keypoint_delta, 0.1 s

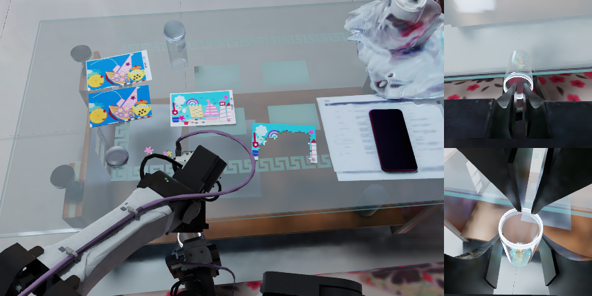R -75 832 231, -25 13 96, 97 -2 25, 51. L -74 774 252, -1 94 33, 100 1 0, 10. Camera 794, -1 87 49, 100 1 0

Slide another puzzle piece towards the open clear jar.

R500500500511500503489500497 L497486503506503490496503491
